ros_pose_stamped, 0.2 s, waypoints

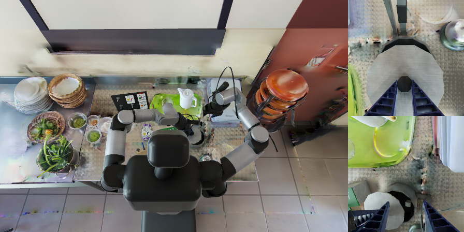R 433 -279 181, 15 22 -96, -4 -97 -23, 53. L 341 -177 104, -8 -55 -83, -99 14 0, 22. Camera -162 -31 1309, 47 -2 -88, -1 -100 2
right_pose: {position: {x: 0.4333, y: -0.2788, z: 0.1814}, orientation: {x: -0.990, y: 0.027, z: -0.073, w: 0.115}}
right_gripper: {position: 0.0531}
left_pose: {position: {x: 0.3414, y: -0.1773, z: 0.1038}, orientation: {x: 0.628, y: -0.721, z: 0.191, w: 0.221}}
left_gripper: {position: 0.0217}

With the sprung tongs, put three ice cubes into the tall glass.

right_pose: {position: {x: 0.4352, y: -0.2793, z: 0.1806}, orientation: {x: -0.991, y: 0.025, z: -0.070, w: 0.115}}
right_gripper: {position: 0.0543}
left_pose: {position: {x: 0.3412, y: -0.1806, z: 0.1016}, orientation: {x: 0.627, y: -0.722, z: 0.191, w: 0.221}}
left_gripper: {position: 0.0088}
